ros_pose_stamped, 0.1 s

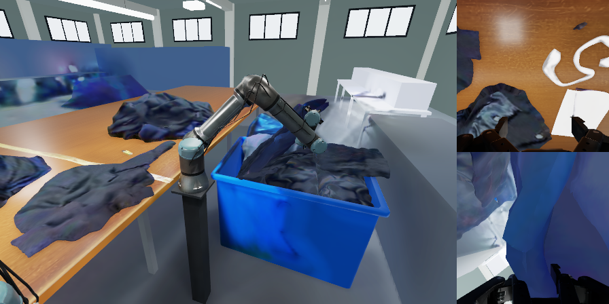R -529 -1038 256, -5 -99 -14, 78 -13 61, 37. L 379 430 402, 46 -1 -89, 0 100 -1, 88. Camera -480 445 600, 31 -86 -40, -94 -34 0
right_pose: {position: {x: -0.5293, y: -1.0379, z: 0.2558}, orientation: {x: 0.688, y: 0.312, z: -0.302, w: 0.582}}
right_gripper: {position: 0.0367}
left_pose: {position: {x: 0.3787, y: 0.4296, z: 0.4023}, orientation: {x: 0.000, y: 0.972, z: -0.007, w: 0.234}}
left_gripper: {position: 0.0875}

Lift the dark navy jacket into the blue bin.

right_pose: {position: {x: -0.6079, y: -1.0264, z: 0.1637}, orientation: {x: 0.729, y: 0.257, z: -0.241, w: 0.587}}
right_gripper: {position: 0.0005}
left_gripper: {position: 0.0876}
